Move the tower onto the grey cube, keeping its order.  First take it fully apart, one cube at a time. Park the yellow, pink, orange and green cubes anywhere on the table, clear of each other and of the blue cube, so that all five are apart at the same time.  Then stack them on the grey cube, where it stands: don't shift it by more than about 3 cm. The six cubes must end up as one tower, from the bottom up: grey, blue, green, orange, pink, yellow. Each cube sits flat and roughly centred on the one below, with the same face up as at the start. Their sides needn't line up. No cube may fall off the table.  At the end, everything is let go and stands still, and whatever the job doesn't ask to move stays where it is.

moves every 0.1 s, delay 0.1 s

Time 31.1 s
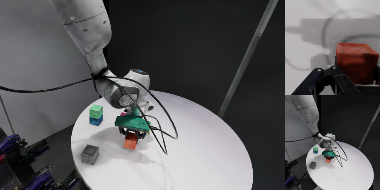C527 R504638381501600497402501518049e438487336

R503513504503498501490
R502509503502498501490
R502507503502499501490
R502504503502499502490
R501502503502499501490
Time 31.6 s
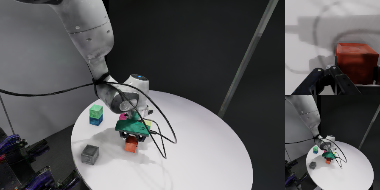C527 R504642381501600498402502518049e440491338

R501501502502499501490
R501500502502499501490
R501500502502499501490
R501500502502499501490
R500500502
hold
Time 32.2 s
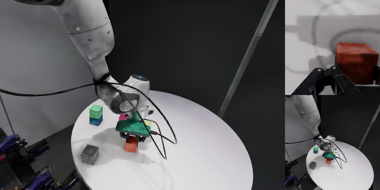C527 R505643381501600498402501517049e440491338

hold
hold
hold
hold
hold
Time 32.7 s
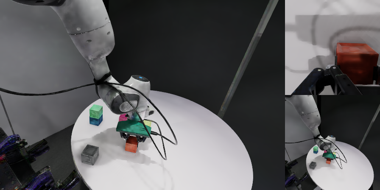C527 R505643381501600499401501517049e440492338

R499500501501500501539
R500500500500500501539
R500500500500500500539
R500500500500500500531
R499491500500500500522
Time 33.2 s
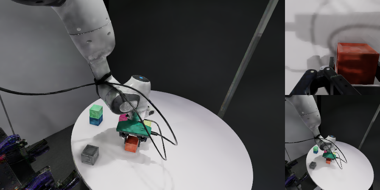C527 R505643382500600500401500517070e440491337

R499481500500500500514
R494461503500500500505
R487442506
R467433515
R448430521
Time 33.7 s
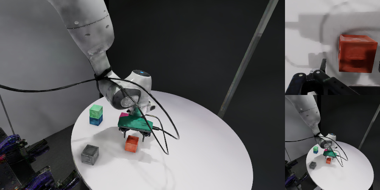C527 R506635385502600502401502516088e438488336

R431440529497501502500
R420451533497502502500
R416464534497502502500
R417474533496503502500
R419482532496503501500
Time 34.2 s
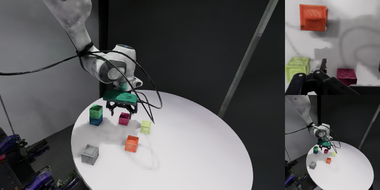C527 R485617402501600503401500514088e424476336

R422487532496503501500
R428492529496503500500
R434495526496503500500
R451499517496503499500
R465502509496503499500
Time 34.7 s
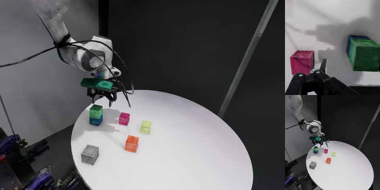C527 R458615420499600503401498514088e414473341

R482502499496503498500
R493502493496502498500
R499501491496502498500
R500501490497502499500
R500500491497502499500
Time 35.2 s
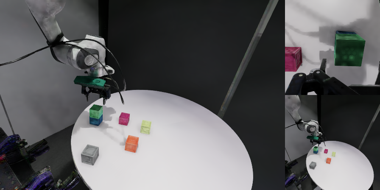C527 R451616423499600503401499515088e411473343

R500500491497502499500
R501500491497502499500
R501499492497502499500
R501498495
R500497497
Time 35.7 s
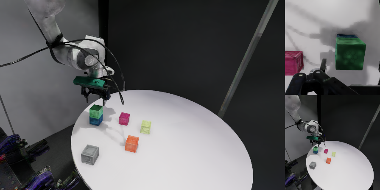C527 R451616421500600500401500517088e411473343

R499497499
R498497500
R498497501
R499498500
hold
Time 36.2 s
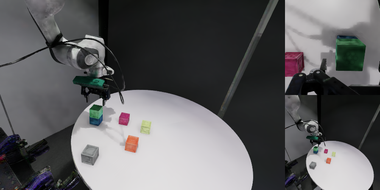C527 R451616421500600499401500517088e411473343

hold
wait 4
R501507503
R501515505
R501526506
R502535507
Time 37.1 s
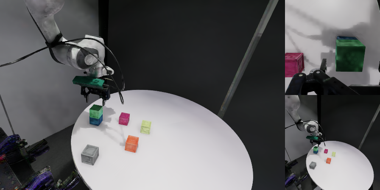C527 R451616420500600499401500517088e411473343

R503538509
R505536511
R506530512
R506524513503500499500
R506517513503500499500
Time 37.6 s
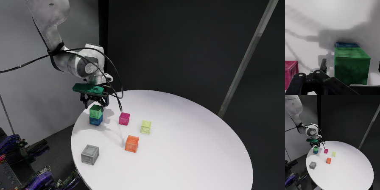C527 R450626419499600497401499517088e413477347

R506512512503500499500
R506509512503500499500
R506508512503500498500
R506508511503500498500
R505508511
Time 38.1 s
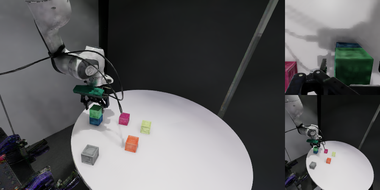C527 R450628420499600498401499517088e414479348

R504508509
R503506506
R502503504
hold
hold
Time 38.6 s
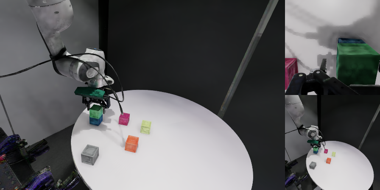C527 R451630422500600500401500517088e415481350

R499498499
R499498498
R499498498
R499498498
R499498498
R499498498
R499498498
R499498498
R499498498
R499498498
R499498498
R499499498
R499499498
hold
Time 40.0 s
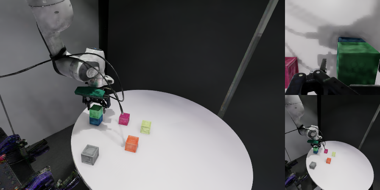C527 R452630423501600500401501517088e415480350

hold
hold
hold
R500501500499500501460
R500500500500500501460
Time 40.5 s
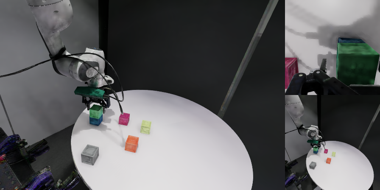C527 R451629422501600500401500517087e415480350

R500500500500500501460
R500500500500500501460
R500500500500500501460
R500500500500500501460
R501491499499500501460
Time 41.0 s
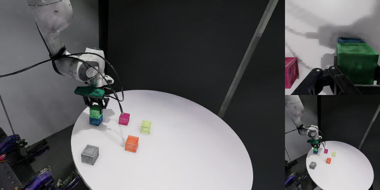C527 R451629422501600500401501517052e415480350

R501481499499499501460
R512472493499499501460
R522465488
R541476477
R555490468
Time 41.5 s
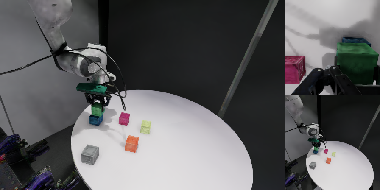C527 R456623420501600499402501518050e415478346

R562512462
R563529461
R552540471
R542546483
R529545497503498500490
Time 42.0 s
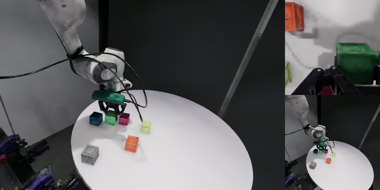C527 R477626404500600497402500518050e423478341

R521542505503498500490
R513535509503498499490
R510529511503498499490
R509523511503498499490
R508519510503498499490
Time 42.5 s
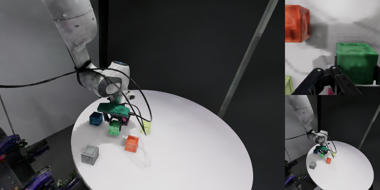C527 R481638401499600497402499518050e430486344

R508516509503498499490
R507514509503498499490
R507511508503498499490
R507509508503499499490
R507507508502499499490
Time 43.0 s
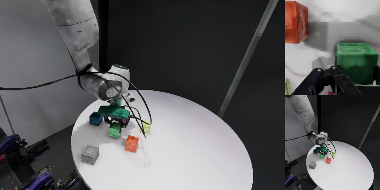C527 R482641402499600498402499518050e431489345

R507507508502499499490
R507507507502499499490
R506507506
R504506504
R502503503
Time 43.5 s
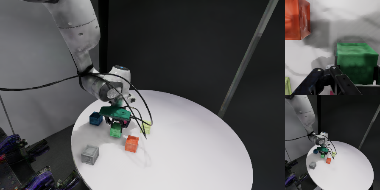C527 R483642403499600499401499517050e432490346

hold
hold
hold
R500500502500499499538
R500500502500500499538
